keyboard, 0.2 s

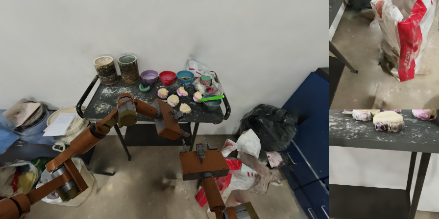R 118 534 315, -9 21 97, 100 -1 10, 84. L 71 495 369, 69 70 17, 25 -1 -97, 84. Base. Camera 593, -1 73 69, 100 2 0

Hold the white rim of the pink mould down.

B 10 0 0.0
